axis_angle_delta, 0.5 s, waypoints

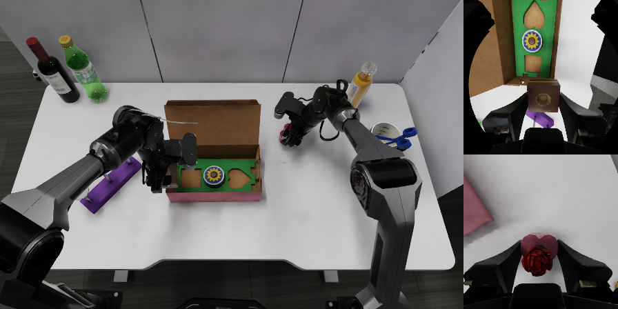R 480 -177 45, 15 27 -95, 87 -50 0, 60. L 301 154 143, 2 -1 -100, -100 -7 -2, 56. Camera -7 -13 853, 45 1 -89, 2 -100 0

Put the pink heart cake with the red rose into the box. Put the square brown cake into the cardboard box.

right position: 0.0 0.0 0.0; rotation: 0.96 -0.15 -0.24 0.1; gripper: 5.6
left position: 4.2 -4.6 -3.7; rotation: -0.01 0.20 -0.98 3.3; gripper: 5.2
